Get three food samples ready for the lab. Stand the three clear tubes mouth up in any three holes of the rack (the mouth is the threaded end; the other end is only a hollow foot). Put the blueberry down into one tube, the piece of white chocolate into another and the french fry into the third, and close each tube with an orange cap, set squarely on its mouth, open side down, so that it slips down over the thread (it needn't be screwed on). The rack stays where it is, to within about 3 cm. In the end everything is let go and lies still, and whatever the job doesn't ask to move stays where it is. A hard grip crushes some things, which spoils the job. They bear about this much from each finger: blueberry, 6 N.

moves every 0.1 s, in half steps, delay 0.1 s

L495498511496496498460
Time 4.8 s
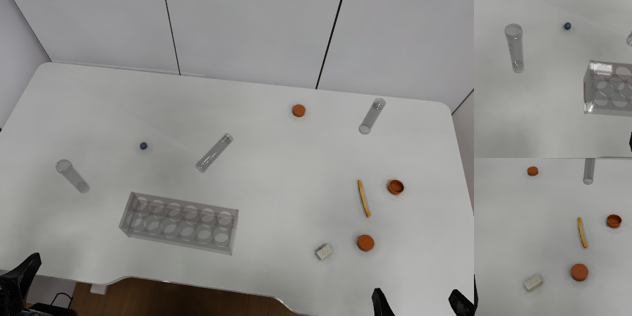C560 R561628270499548588600505498100 L416628284512560579599497487100

L492496521492490497460
L484494548483478492461
L480490573479470490480
L477492593477464491493
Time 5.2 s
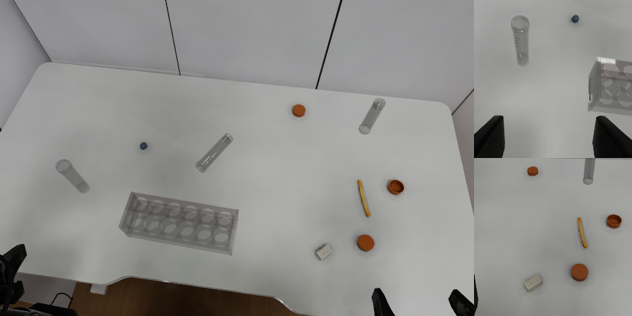C560 R561628270499548588600505498100 L414629289507567574600494496046

L476498604477464491500
L478510607479464492500
L481520611479466494500
L487534610482466498500
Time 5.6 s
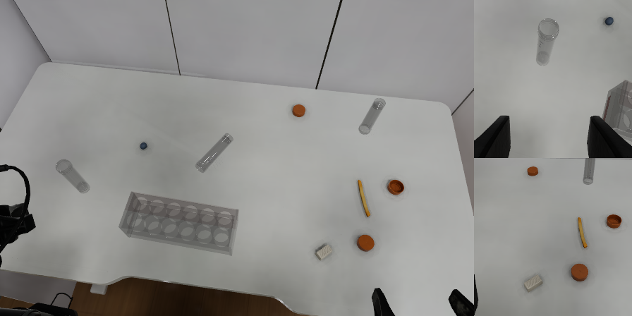C560 R561628270499548588600505498100 L410631305496579562598492518046

L491544612482468500500
L499562607484472498500
L500572605484474498500
L507584596484478498500
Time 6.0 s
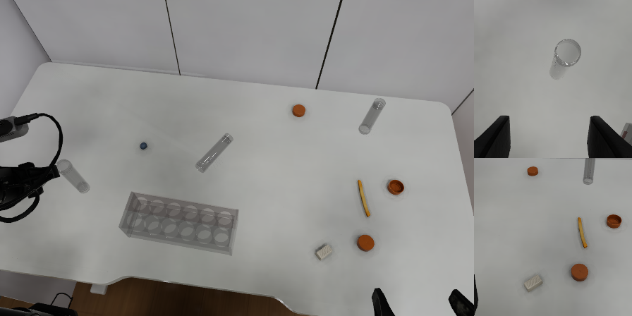C560 R561628270499548588600505498100 L409642322486586549594496535046

L508590588486480500500
L510576567490486499500
L510558549494490499500
L508530531498494498500
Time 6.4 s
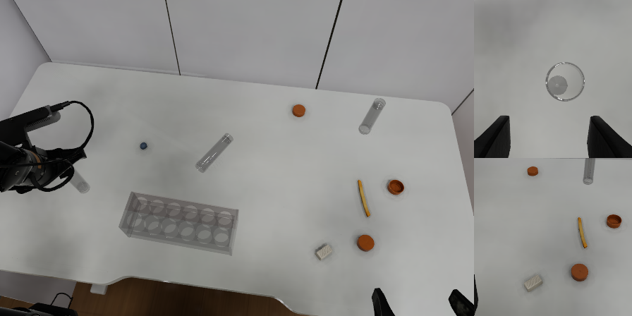C560 R561628270499548588600505498100 L409656332481591538590500544046

L506512519
L506502513
L505500509
L505500509
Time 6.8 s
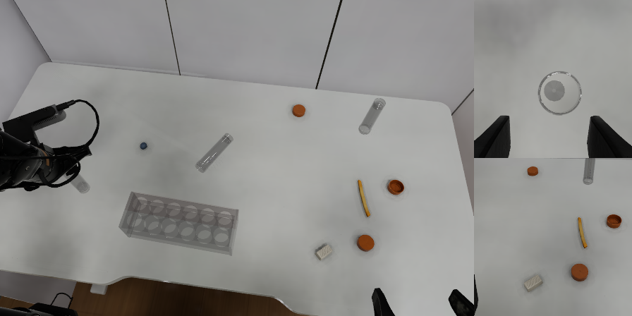C560 R561628270499548588600505498100 L409658334481591537589500546046

L505498507
L502500504
hold
hold
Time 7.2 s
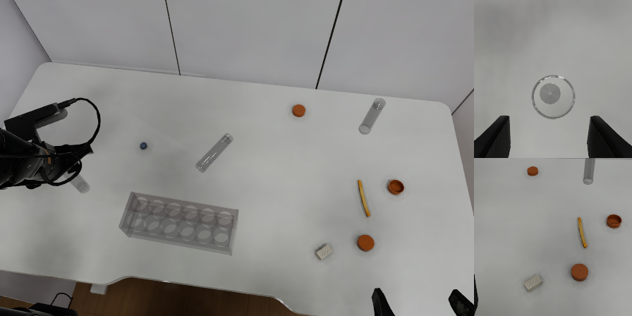C560 R561628270499548588600505498100 L410658335481591538589499546046

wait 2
L498506502
L499514506
L495530513
L490542515
L488550516
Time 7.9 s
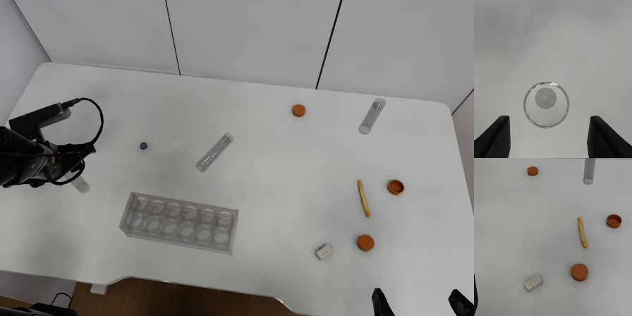C560 R561628270499548588600505498100 L410661338482590539589499545046

L486556514
L489546507
L490536503
L492522497
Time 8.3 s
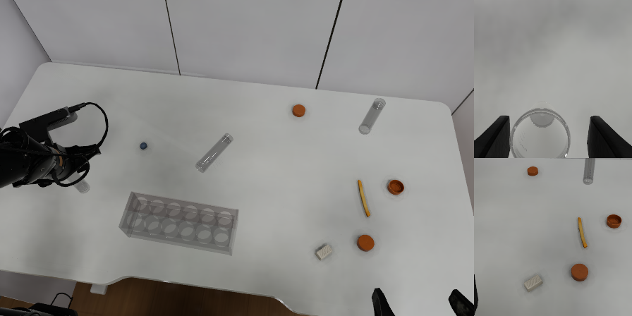C560 R561628270499548588600505498100 L409668341482590539590499544046

L493512495
L493508491
L493508491
L493508491
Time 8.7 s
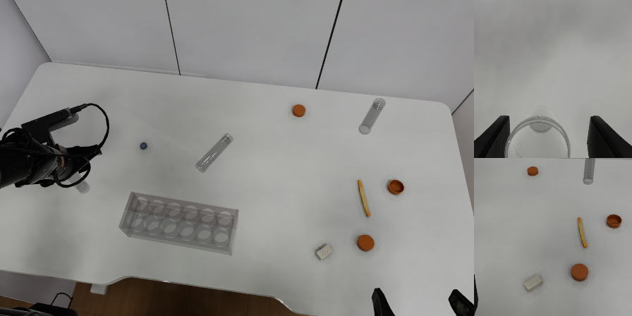C560 R561628270499548588600505498100 L409669341482590539590499544046

L495506491
L495506491
L497504494
L498502496
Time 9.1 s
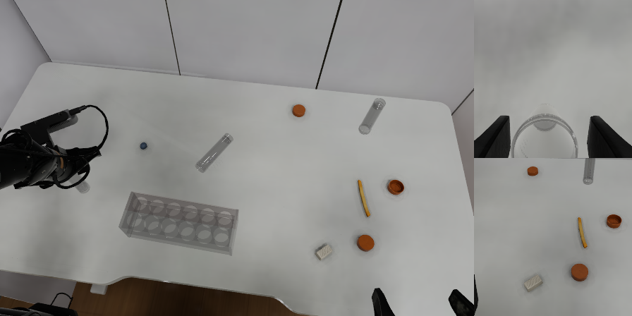C560 R561628270499548588600505498100 L408670340482591538589499545046

hold
hold
L500500498500500500475
L500500500500500500475
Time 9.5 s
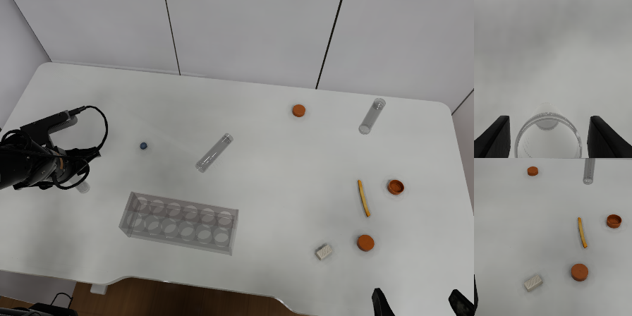C560 R561628270499548588600505498100 L408670340482591538589499545034

L500500500500500500487
L500498500502500500493
L500498500502500500493
L500498500500500500493
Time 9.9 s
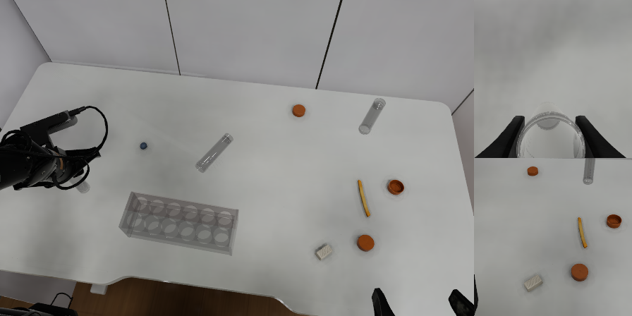C560 R561628270499548588600505498100 L408670340481591538589499545029

hold
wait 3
L500488500
L502478500500502502490
L522458499495516505490
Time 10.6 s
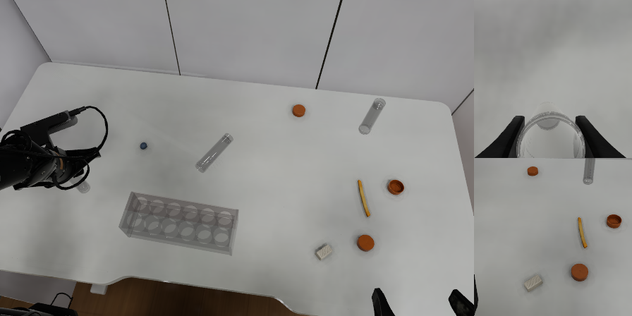C560 R561628270499548588600505498100 L408669340482591538590499545029

L542440501489528507490
L583422504485550506490
L613414505483564506490
L627404503488572501490
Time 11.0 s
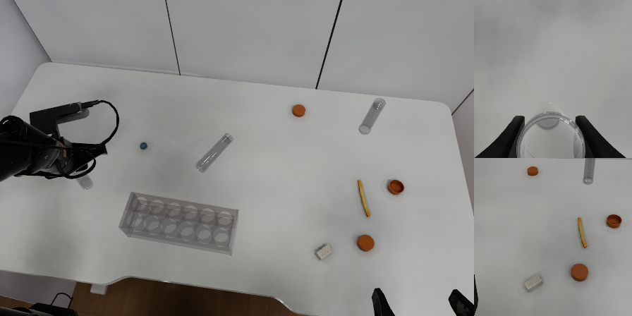C560 R561628270499548588600505498100 L419659340486593534597506523029

L631396499492572499490
L625418471486574498490
L620444443478576501490
L598490408462576504490
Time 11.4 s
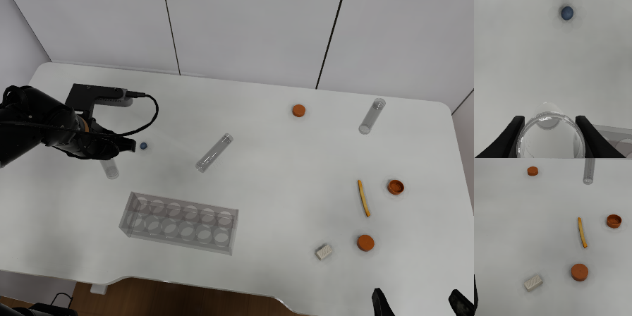C560 R561628270499548588600505498100 L440646337500596530598505481029

L577522388453572508490
L550532399457556509490
L533530422465540508490
L517518454480522504490
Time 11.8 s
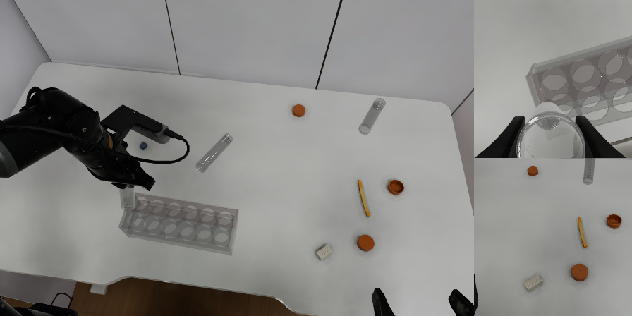C560 R561628270499548588600505498100 L450649322503600507585501448029

L507512475488510503490
L503508488494504503490
L503506492494502503490
L501506492
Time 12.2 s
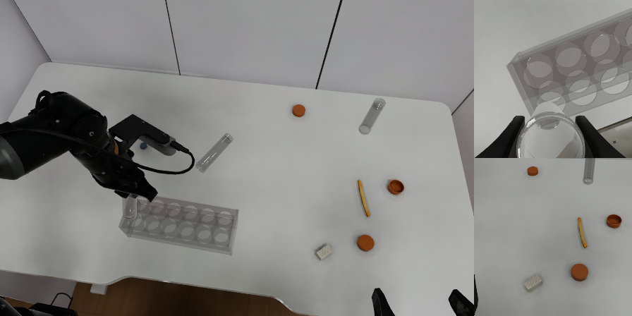C560 R561628270499548588600505498100 L451650320503600505583500445029

L501506492
L501502494
L502500498
L502500500
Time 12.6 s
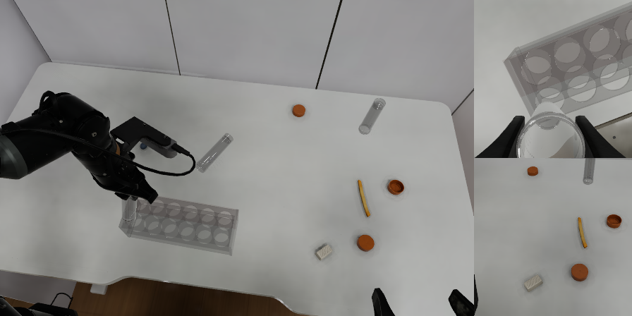C560 R561628270499548588600505498100 L451651319502600502583500445029

hold
hold
L502498502
L502498502
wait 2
L503502506502500498490
L505508509504500498490
L505518507
L505524507
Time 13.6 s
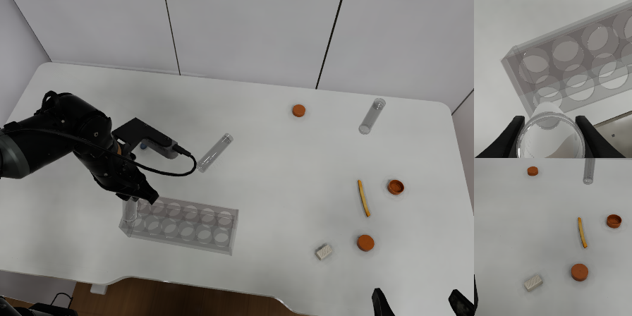C560 R561628270499548588600505498100 L451652319502600502583499445029

L505524507
L505522509
L505516509504502498490
L505512509509502493490
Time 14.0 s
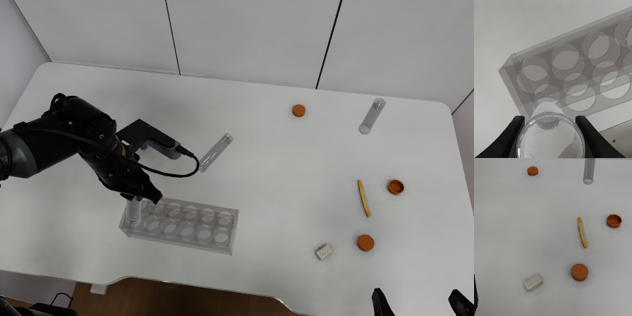C560 R561628270499548588600505498100 L452654320503600503583499444029

L502508504515500490490
L498502498519500488490
L496496496524500485490
L496492496526500483490
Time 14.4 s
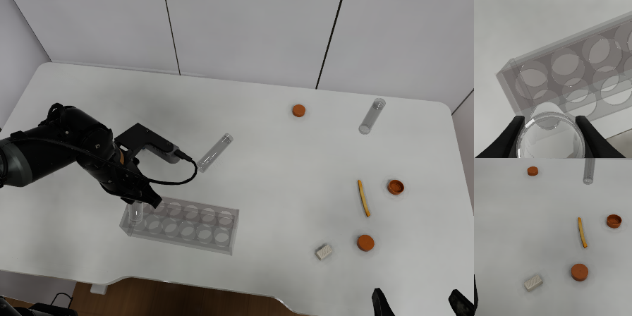C560 R561628270499548588600505498100 L452656319507599509583499444029

L496494496526500483490
L493494495526500483490
L494496497526500483490
L496496496526500483490
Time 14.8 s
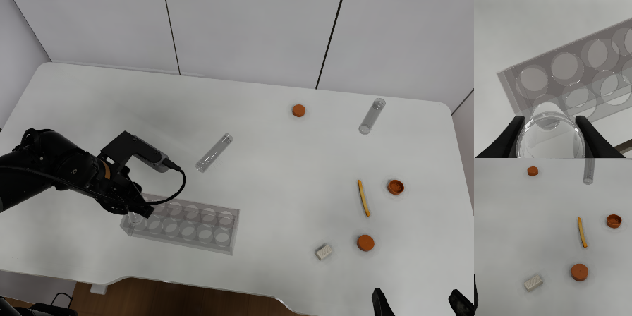C560 R561628270499548588600505498100 L451655317515597521583499444029

L496504498526500483490
L496512498524500485490
L496530500519498488490
L498542504515498490490
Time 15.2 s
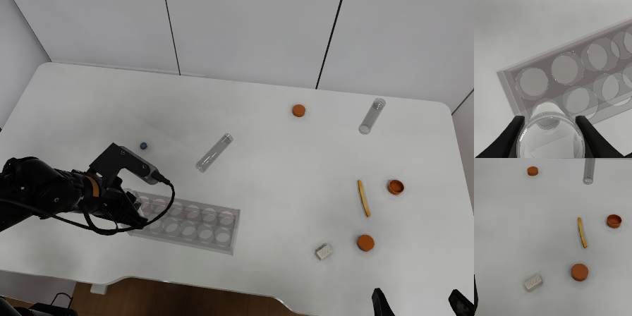C560 R561628270499548588600505498100 L450658315522593530582499443029

L496548502513500492490
L494550501513500492490
L489548493508500497490
L486542486
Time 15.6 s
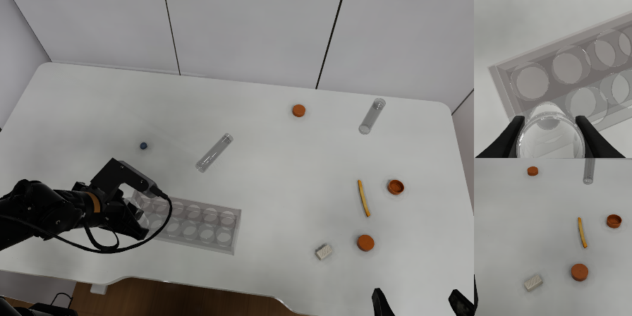C560 R561628270499548588600505498100 L449666314525591534582499443029

L489526491
L491516495
L494508499
L494506501
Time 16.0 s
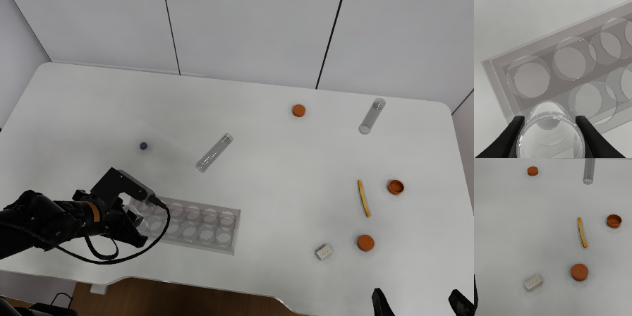C560 R561628270499548588600505498100 L448669313525590535582499443029

L494506501
L494506501
L496506498
L496506498
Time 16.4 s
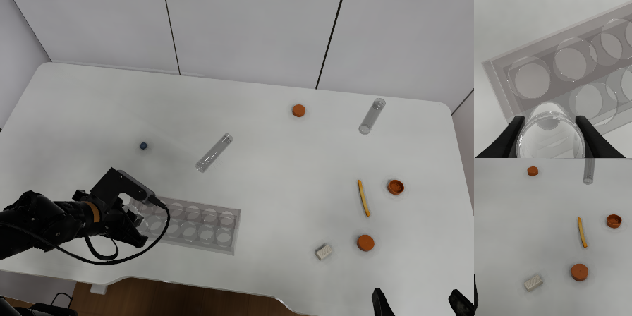C560 R561628270499548588600505498100 L448669313526590536582499443029

L496506496
L496504496
L496506496
L496506496496500502518
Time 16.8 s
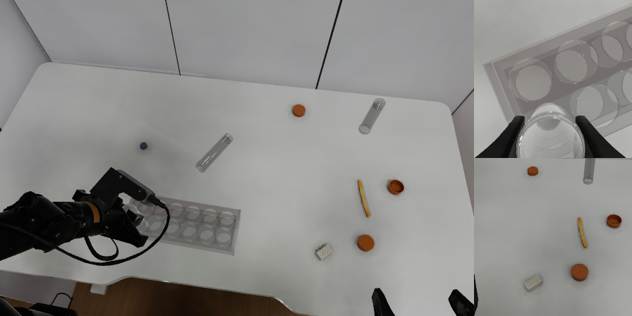C560 R561628270499548588600505498100 L448669313526589536582499443029

L496504496496500502518
L498504496496500502511
hold
hold
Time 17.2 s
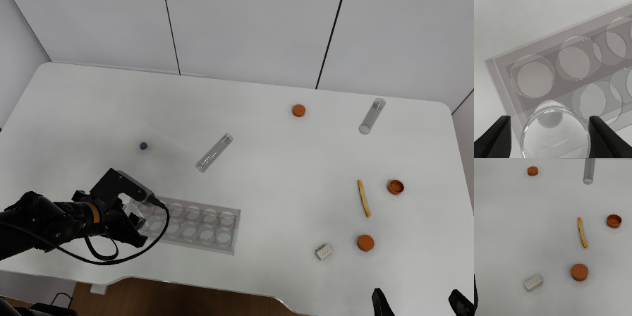C560 R561628270499548588600505498100 L448670313525590535583499444045

hold
hold
hold
L500486502
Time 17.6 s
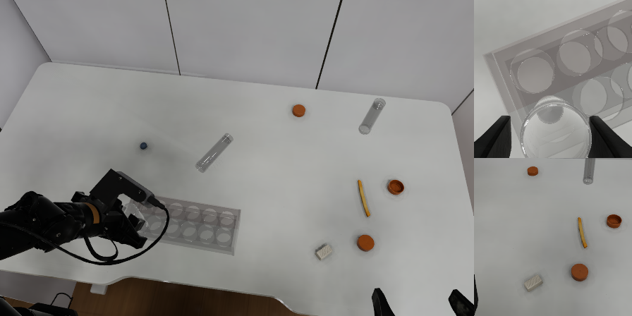C560 R561628270499548588600505498100 L447670312524591534583499444045

L500474500
L500450500504500498500
L502428504505500495500
L524434531509502493500
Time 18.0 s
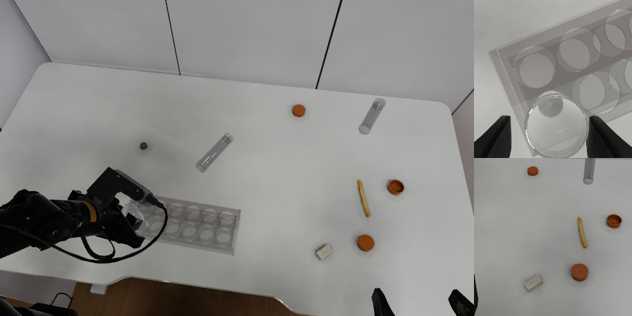C560 R561628270499548588600505498100 L447665312524591534583500444045

L543448557513502490500
L572482594520502485500
L593510618524502483500
L604536627526504481500
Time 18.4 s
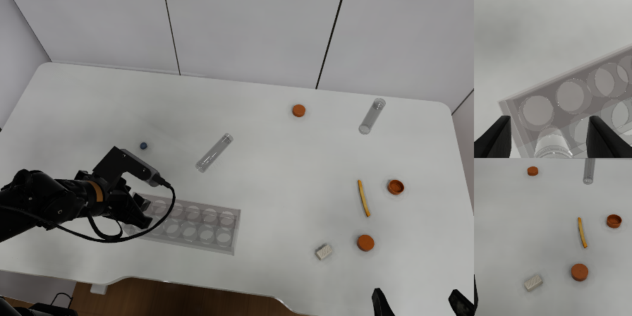C560 R561628270499548588600505498100 L455662324528588539582500443045

L605550624526506483500
L607554620530506478500
L611552618535506474500
L589538592531506476500
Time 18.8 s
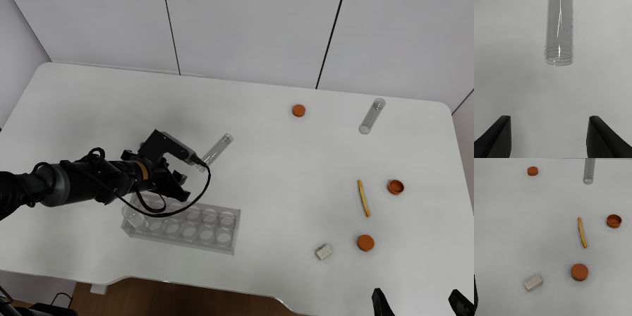C560 R561628270499548588600505498100 L471674343536580548580500440045

L568524566526504481500
L541504537516502486500
L525492521511502491500
L516484512507500493500
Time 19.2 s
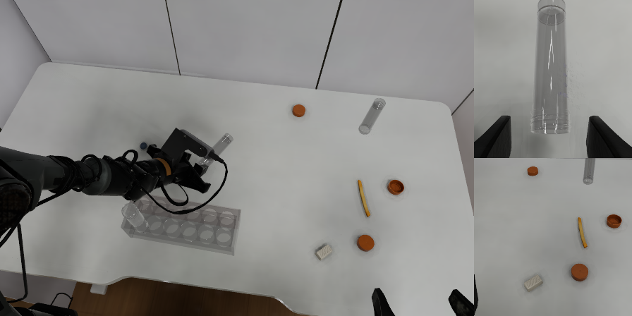C560 R561628270499548588600505498100 L478680350542573554579500439045

L513482509507500493500
L513484509505500493500
L513484509505500495500
L511488505504500496500
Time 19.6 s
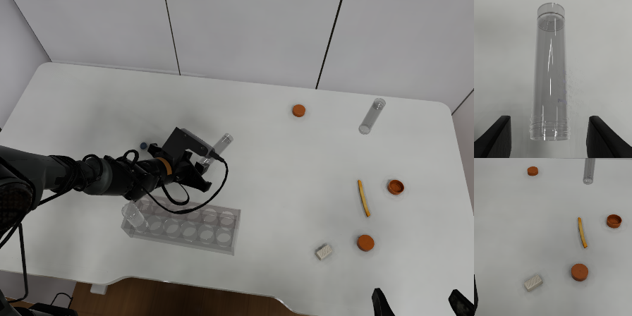C560 R561628270499548588600505498100 L479679351543572555579500439045

L506490503
L502494502
L500496502
L500496502
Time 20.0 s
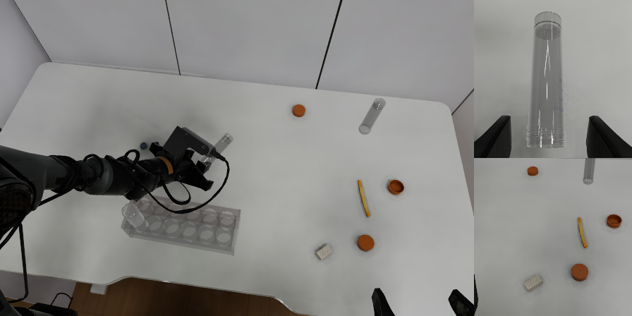C560 R561628270499548588600505498100 L479678351543571555579500438045

hold
L502504504
L503510506
L507526511
L510542515
L510552517
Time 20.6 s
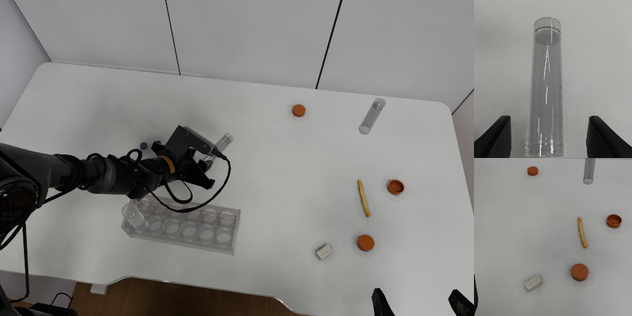C560 R561628270499548588600505498100 L481681353544570556579500438045

L510554519
L508544515
L503534512
L499520506
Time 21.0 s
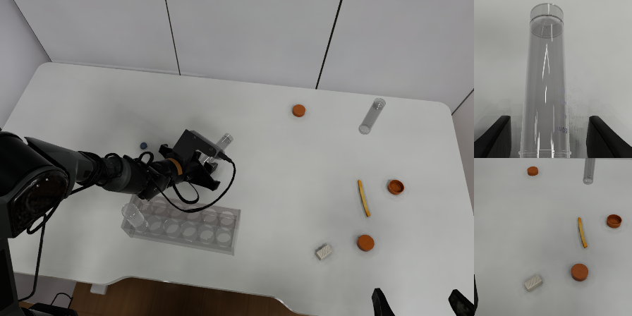C560 R561628270499548588600505498100 L483687355544571555579499438045

L498512504
L496508502
L496508502
L494510501
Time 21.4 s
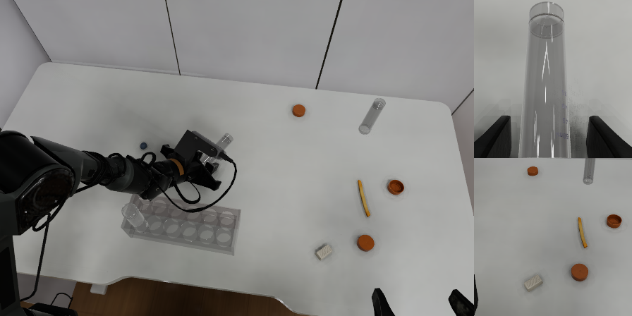C560 R561628270499548588600505498100 L483688356544570556579499438045

L494510501
L496506500
L498504500
hold
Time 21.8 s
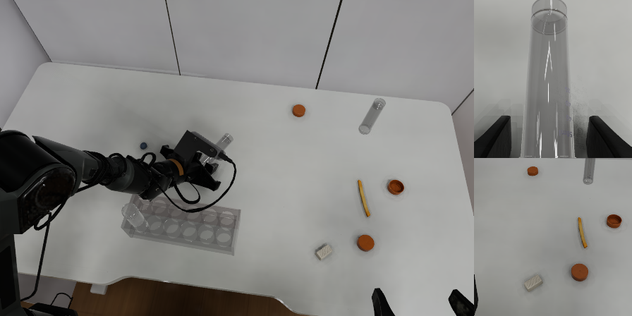C560 R561628270499548588600505498100 L483689356544571555579499438045

hold
hold
hold
hold
L500500500502500500476
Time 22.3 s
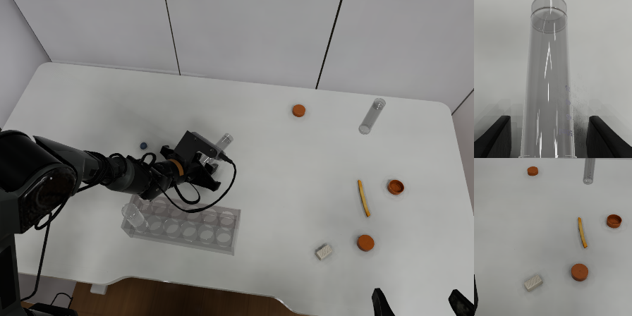C560 R561628270499548588600505498100 L483689356544571555579500438045

L500500500502500500476
L498500500500498500488
L498500498500498500493
L498500498500498500493
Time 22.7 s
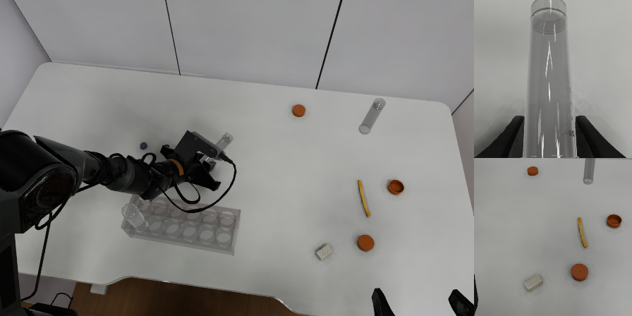C560 R561628270499548588600505498100 L483689356544570556579500439029

L500500496500500500493
hold
L502502496
L502502496
L500502496
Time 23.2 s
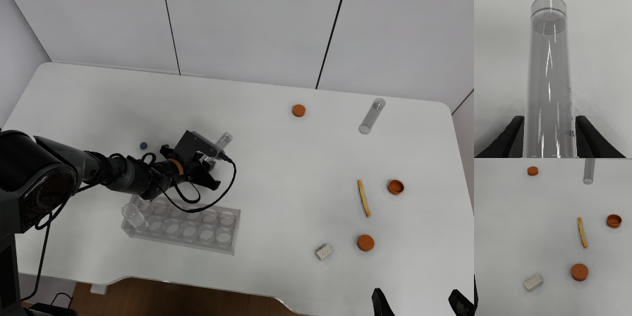C560 R561628270499548588600505498100 L483689356544570557579500439029

hold
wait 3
L500490500
L500478500
L511452491500508504490
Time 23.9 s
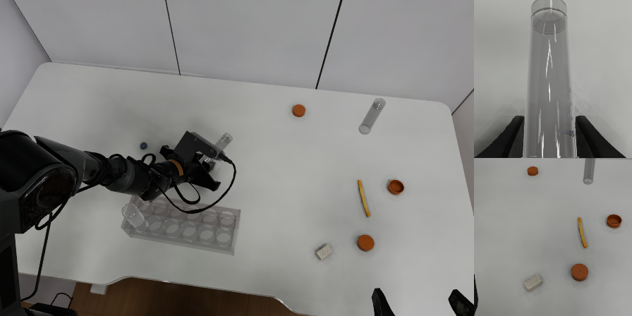C560 R561628270499548588600505498100 L483688356544570556579500439029

L522428479503516508490
L546422446507540521490
L565424418512560533490
L570438391520580550490
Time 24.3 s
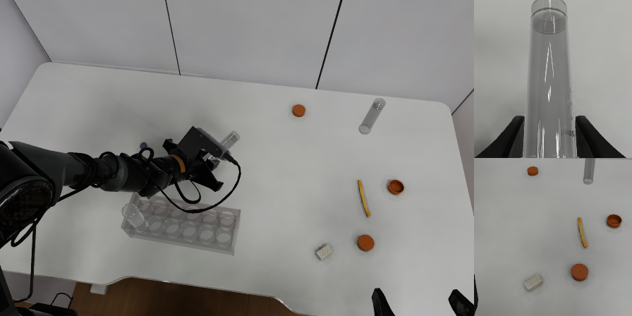C560 R561628270499548588600505498100 L489678348547573550566508426029

L566446381527590561490
L547448388537592570490
L530446398543590573490
L511434422555582574490
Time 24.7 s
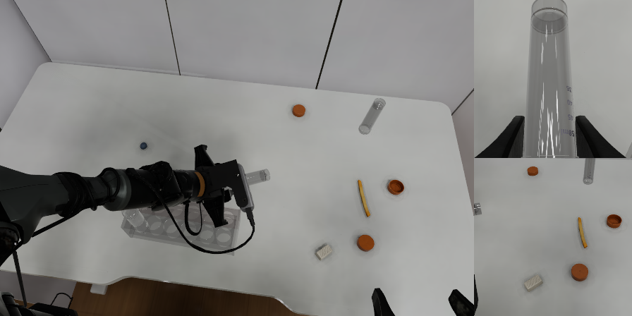C560 R561628270499548588600505498100 L499671327543582538510537408029

L501422437561578571490
L495402458571570568490
L493386473578566565490
L492370485584556561490
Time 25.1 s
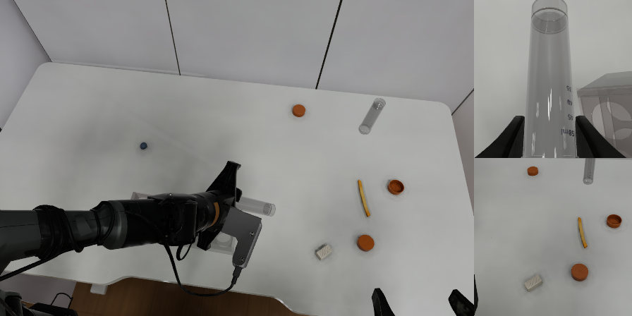C560 R561628270499548588600505498100 L500659316531581550452559435029

L493358491587548558490
L493360491591540556490
L490366487593536553490
L486416484583530559490
